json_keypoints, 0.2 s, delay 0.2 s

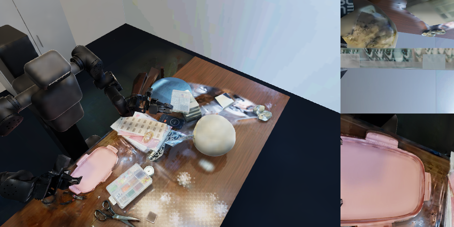R 233 -195 100, -16 58 -80, 98 17 -7, 66. L 433 377 211, 89 44 -9, 8 4 100, 23. Camera 891 -300 1148, -36 53 -77, 82 57 1
{"right": {"points": [252.4, -265.1, 195.4, 191.2, -202.4, 102.8, 275.8, -187.9, 96.8]}, "left": {"points": [325.2, 324.2, 221.6, 434.2, 377.7, 232.7, 430.8, 376.0, 189.6]}}

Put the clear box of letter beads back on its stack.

{"right": {"points": [252.6, -265.1, 195.5, 191.3, -202.5, 102.9, 276.0, -187.9, 96.8]}, "left": {"points": [359.9, 348.5, 216.2, 449.3, 429.2, 216.2, 448.1, 428.0, 196.2]}}
